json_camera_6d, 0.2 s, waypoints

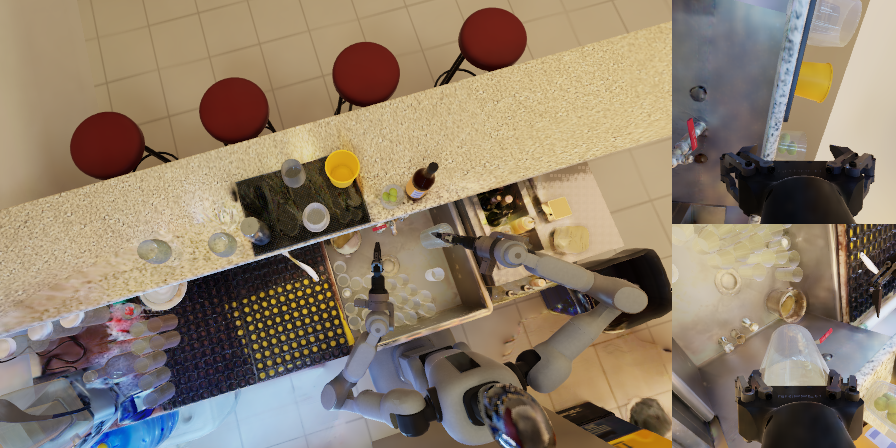R 397 43 1377, -54 -17 82, -81 -13 -57, 75. L 151 67 1324, -2 -100 5, -18 -5 -98, 101. Camera 1949, 0 -18 -98
{"right": {"position": [0.397, 0.043, 1.377], "rotation": [-0.205, 0.976, 0.066, -0.814, -0.133, -0.566], "gripper": 0.075}, "left": {"position": [0.151, 0.067, 1.324], "rotation": [-0.984, 0.026, 0.176, -0.177, -0.046, -0.983], "gripper": 0.101}}

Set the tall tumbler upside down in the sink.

{"right": {"position": [0.402, 0.044, 1.392], "rotation": [-0.189, 0.979, 0.078, -0.834, -0.118, -0.539], "gripper": 0.034}, "left": {"position": [0.148, 0.069, 1.319], "rotation": [-0.991, 0.028, 0.128, -0.130, -0.066, -0.989], "gripper": 0.101}}
